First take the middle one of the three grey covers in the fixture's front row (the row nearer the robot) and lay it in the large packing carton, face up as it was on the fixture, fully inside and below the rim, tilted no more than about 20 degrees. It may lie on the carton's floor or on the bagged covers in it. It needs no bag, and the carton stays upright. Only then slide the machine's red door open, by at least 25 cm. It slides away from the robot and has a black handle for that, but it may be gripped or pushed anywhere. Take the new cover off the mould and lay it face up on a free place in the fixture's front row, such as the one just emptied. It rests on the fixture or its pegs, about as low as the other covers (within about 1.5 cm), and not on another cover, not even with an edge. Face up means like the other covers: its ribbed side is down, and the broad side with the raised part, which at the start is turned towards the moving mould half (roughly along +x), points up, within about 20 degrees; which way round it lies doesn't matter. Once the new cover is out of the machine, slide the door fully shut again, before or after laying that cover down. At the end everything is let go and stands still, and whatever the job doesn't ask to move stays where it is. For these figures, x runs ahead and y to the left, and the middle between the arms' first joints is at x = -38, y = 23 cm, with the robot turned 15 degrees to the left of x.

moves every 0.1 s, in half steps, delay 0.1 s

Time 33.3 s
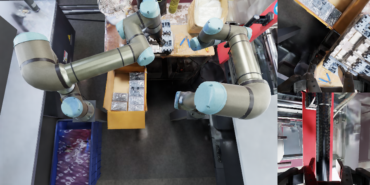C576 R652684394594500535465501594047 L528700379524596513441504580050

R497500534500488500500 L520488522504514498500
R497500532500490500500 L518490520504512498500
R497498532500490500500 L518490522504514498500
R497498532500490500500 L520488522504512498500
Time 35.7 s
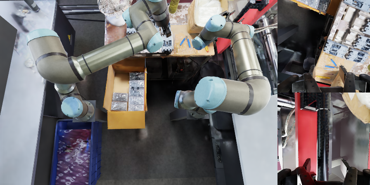C576 R645684415580500560440501580065 L538693391532594512463501593055

R474502480500500500505
R472502480500500500505
R474500480
R474500480
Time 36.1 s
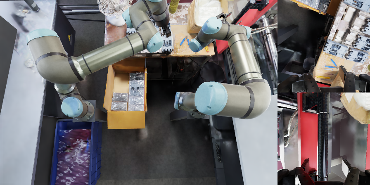C576 R640684411580500560440501580070 L538693391532594512463501593055

R476500480
R476502482
R485502487
R489502487500500500517
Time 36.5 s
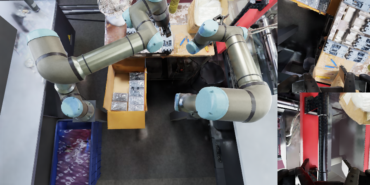C576 R636684408580500560440501580070 L538693391532594512463501593055

R493500485500500500517
R492502481500500500517
R494502482500500500505
R495502484
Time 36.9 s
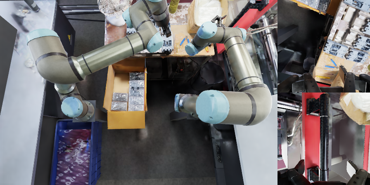C576 R634684405580500560440501580087 L538693391532594512463501593055

R495500486
R495500486
R495500488
R495502488
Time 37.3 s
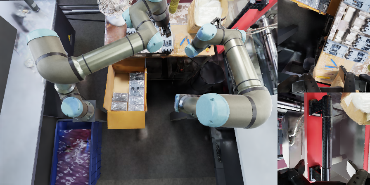C576 R634684403580500560440501580087 L538693391532594512463501593055

R495502490
R495502490
R497500492
R497502492
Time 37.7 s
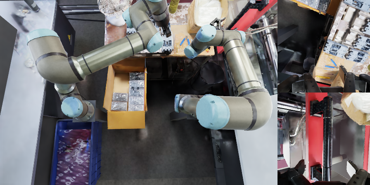C576 R633684401580500560440501580087 L538693391532594512463501593055

R497502494
R497502494
R497500494
R497500492
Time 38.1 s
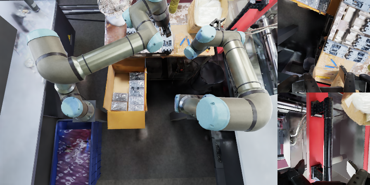C576 R632684400580500560440501580087 L538693391532594512463501593055

R497502492
R497502494
R497502494
R497500494
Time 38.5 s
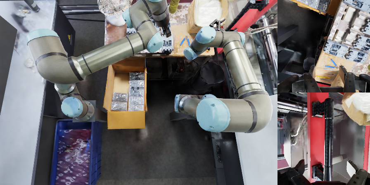C576 R632684399580500560440501580087 L538693391532594512463501593055

R497500492
R497502494
R498502496
hold
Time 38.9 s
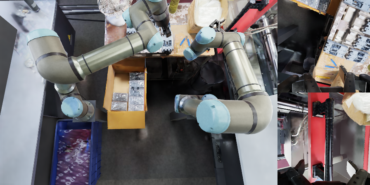C576 R632684399580500560440501580087 L538693391532594512463501593055

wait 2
R506502495498500498500
R523504488491504495500
R550506477483508488500
R573510463474512480500
R590514450466514477500
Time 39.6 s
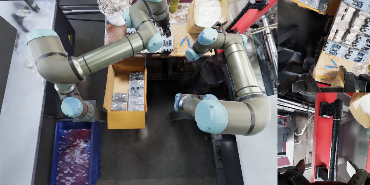C576 R637685396582500557443510582087 L538693391532594512463501593055

R597518437459516474500
R601522424453518472500
R599526415449518471500
R594528411447520473500
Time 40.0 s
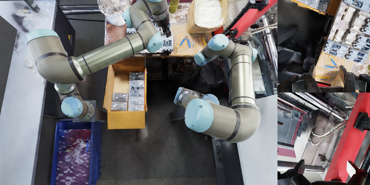C576 R655688384587499548456540580087 L538693391532594512463501593055

R582532410445520475500
R570534411448520477500
R559532416450518481500
R547530425456516484500
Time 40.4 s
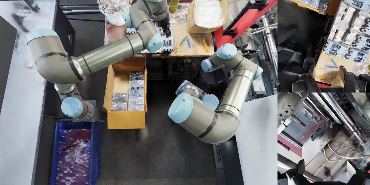C576 R670694367593499537474571565087 L538693391532594512463501593055

R536526438463512487500
R524522454471510491500
R514514473481506494500
R505508487492502497500
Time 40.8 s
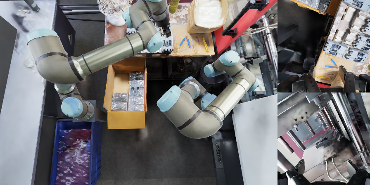C576 R676698356595500530485586549087 L538693391532594512463501593055

R502502496
hold
hold
hold
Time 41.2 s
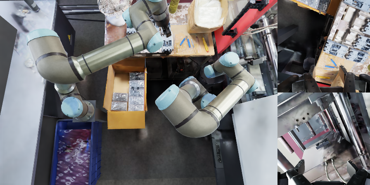C576 R676699355595499530486587547087 L538693391532594512463501593055

R504496504498500500500
R519488512492502499500
R542474524483502494500
R566462536473502490500
R587452546465502487500
R607450554459502486500
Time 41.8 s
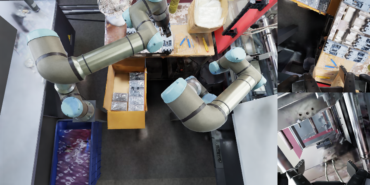C576 R685694360596499529490593536087 L538693391532594512463501593055

R628452557454502482500
R644456557450504483500
R656462556448504481500
R664472555446504481500
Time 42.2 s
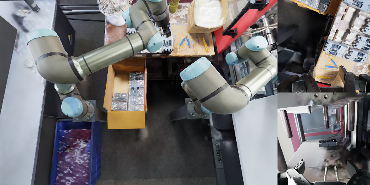C576 R708686371596497527501600507087 L538693391532594512463501593055

R669484547446504481500
R668496541446506483500
R663506529448506483500
R651514522452504484500
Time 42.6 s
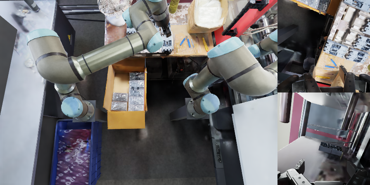C576 R739683379597495526512595473087 L538693391532594512463501593055

R634518514459504486500
R609518510467504489500
R583516506475504492500
R551510503486502495500
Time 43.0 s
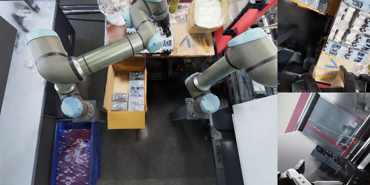C576 R762687382597494524518584449087 L538693391532594512463501593055

R524504500494500497500
R506498499
hold
hold
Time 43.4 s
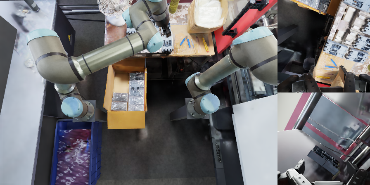C576 R767688382597493524520581445087 L538693391532594512463501593055

hold
R511496505
R521494510502502500500
R530490515
R528492516504502498500
R528492516
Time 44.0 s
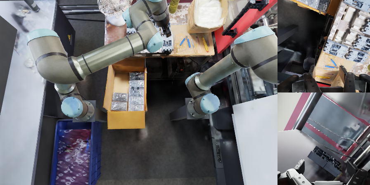C576 R770687384597493523519582446087 L538693391532594512463501593055

R528492518504502498500
R519492512
R519494510504502498500
R521494510
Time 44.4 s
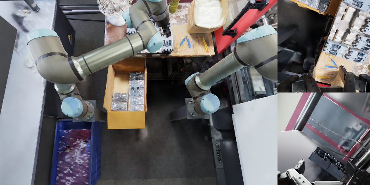C576 R775685387597491522520582447087 L538693391532594512463501593055

R530490515504502498500
R530490517
R530492517504504498500
R528492516
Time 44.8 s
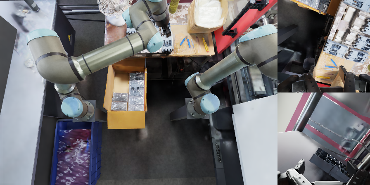C576 R779684389597490521520583448087 L538693391532594512463501593055

R517494510
R519494510502502500500
R521494512
R530492515504502498500
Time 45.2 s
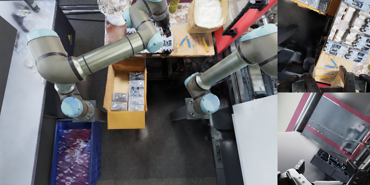C576 R783683391597489519520584449087 L538693391532594512463501593055

R528492516
R530492515504502498500
R528490516504502498500
R519494510
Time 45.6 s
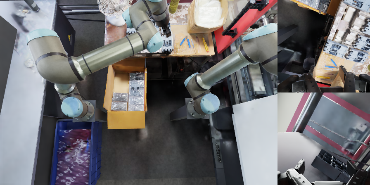C576 R788681394597487518521584450087 L538693391532594512463501593055

R519498510
R525500508
R531500509500498500500
R529500507500496500500
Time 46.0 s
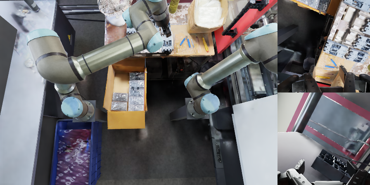C576 R792681396597486518521584451087 L538693391532594512463501593055

R525500508
R514500505
R514500505
R514500505500498500500
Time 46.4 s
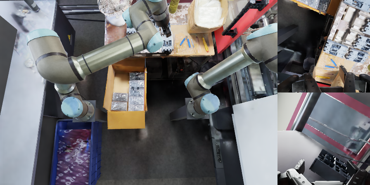C576 R796681397597486519522584451087 L538693391532594512463501593055

R519500506
R516500505500496500500
R512500503
R510502503
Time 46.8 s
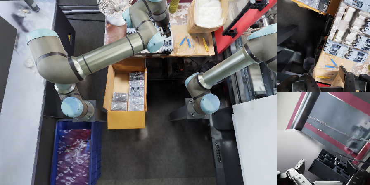C576 R799681398597486521523584451087 L538693391532594512463501593055

R510504503
R509504505500498500500
R504504504
R502506504
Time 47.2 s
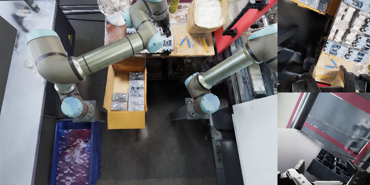C576 R800681399597486522523584451087 L538693391532594512463501593055

R502508502
R502508502
R500508502
R500510502500498500500
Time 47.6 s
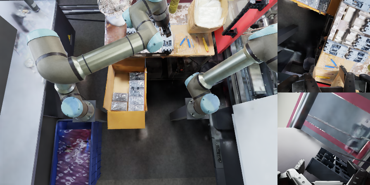C576 R800682399597486522523584451087 L538693391532594512463501593055

R500508500
R500508500
R500506500
R502506500
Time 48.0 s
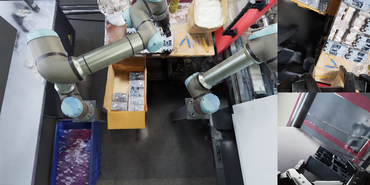C576 R800683399596486523524584452087 L538693391532594512463501593055

R502506500
R502508500
R500508500
R500510500
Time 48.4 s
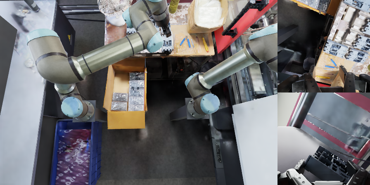C576 R800683400596486523524584452087 L538693391532594512463501593055

R500512500
R500514500
R500516500
R500516500
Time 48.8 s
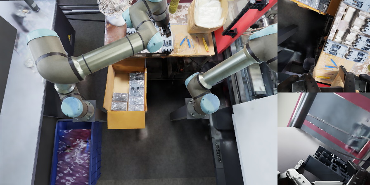C576 R800684400596485523525584452088 L538693391532594512463501593055

R500516500
R500516500
R500516500
R502516500
R502516500
R502516500
R500516500
R500516500
R500516498
R500516498
R500516500
R502516500
R502516500
R501508490486506501500
R498502480474512498500
R498500480474512498500
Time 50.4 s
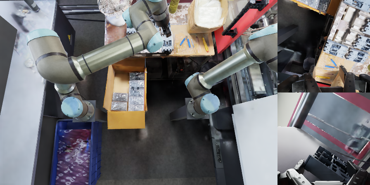C576 R800683399596485522524582448088 L538693391532594512463501593055

R500500478474512496500
R500498476470514497500
R500496480476512496500
R501492484474510496500
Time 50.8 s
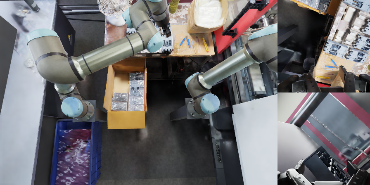C576 R800684395598487516521570432088 L538693391532594512463501593055

R503488488469510495500
R506486483457512494500
R506486481459512494500
R505492487474508496500
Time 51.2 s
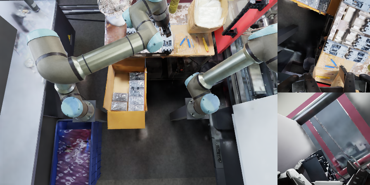C576 R801682392598487512518553417088 L538693391532594512463501593055

R507492489474508496500
R509492491470508497500
R507496493472508497500
R507504493478506498500
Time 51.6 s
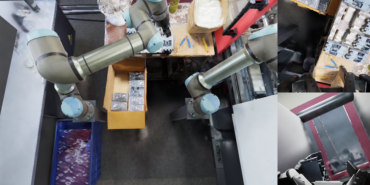C576 R802681390599487510514536408088 L538693391532594512463501593055

R508506495482504498500
R510506497478504498500
R510504497482504498500
R506502497488502499460
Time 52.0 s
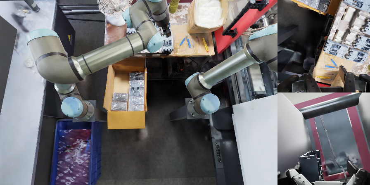C576 R803682390599487509512523403088 L538693391532594512463501593055

R504502498496502500460
R502500500500500500460
R502498500500500500460
R500500500500500500460
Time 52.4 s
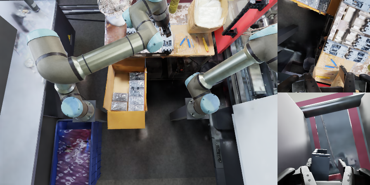C576 R803682389599487508511520403051 L538693391532594512463501593055

R500500500500500500460
R500500500500500500463
R500500500500500500470
R500500500500500500470
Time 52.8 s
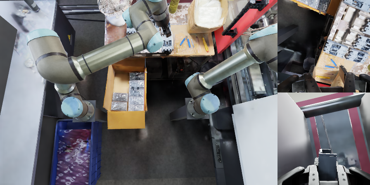C576 R803682390599487508511520403030 L538693391532594512463501593055

R500500500500500500470
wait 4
R494490499
R487480495
R486474495
R490484497
R496494500
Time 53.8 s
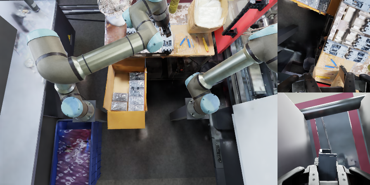C576 R802680389599487508511520403030 L538693391532594512463501593055

R498496500
R498496500
R500496500
R500496500
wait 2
R492496501
R474492500
R446490499500498500490
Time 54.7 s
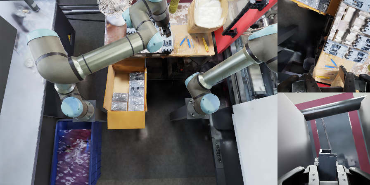C576 R801679389599487508511520403030 L538693391532594512463501593055

R415490498500496502490
R387488494498494504490
R365490490498492504490
R344496484498492504490
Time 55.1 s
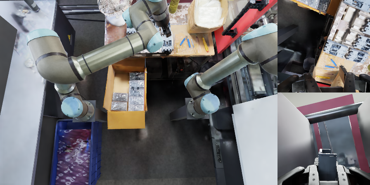C576 R784677388599489511513520403030 L538693391532594512463501593055

R325504478498492504490
R310514469499492506490
R303528458499492506490
R301542450499490506490
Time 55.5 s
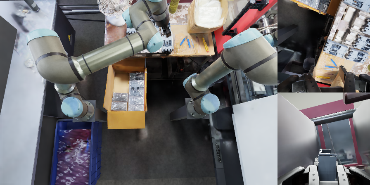C576 R752678384598492516518519403030 L538693391532594512463501593055

R302556444497490506490
R305568438497490506490
R315580435497492506490
R329588433498492504490
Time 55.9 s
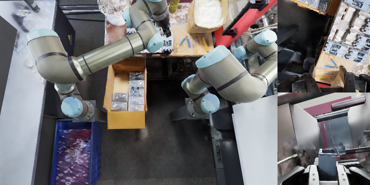C576 R715688373597496522523518404030 L538693391532594512463501593055

R347590436498492504490
R366588440498492504490
R387582448498494504490
R410574456498494504490
